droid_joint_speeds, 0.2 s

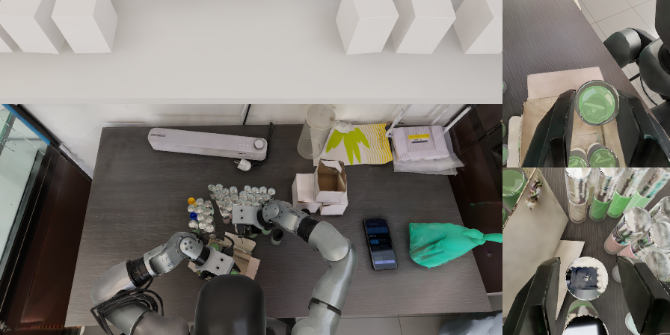R joints -99 -44 100 14 66 8 40, 301 14 88, -1 67 -74, 100 2 0, 41. L joints -62 70 -46 -35 -45 30 -65, 150 22 148, -37 -68 -63, -88 47 1, 29. Camera 53 -16 1038, 42 -1 -91, 0 -100 1

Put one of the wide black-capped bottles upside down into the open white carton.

[0.07, 0.06, 0.01, 0.07, -0.03, -0.05, -0.02, 0.49, 0.18, -0.06, -0.13, 0.06, 0.22, -0.17, 0.06, 1.00]
